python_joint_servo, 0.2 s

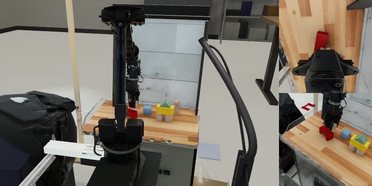R joints 8 18 22 2 52 -78, 315 34 58, 0 0 -100, 99 -12 0, 24. Camera -488 -131 451, 90 16 -39, 18 -98 1
arm.servo_j([0.147, 0.307, 0.378, 0.041, 0.908, -1.358])
arm.gripper.move(0.024)

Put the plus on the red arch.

arm.servo_j([0.213, 0.286, 0.429, 0.044, 0.873, -1.357])
arm.gripper.move(0.000)
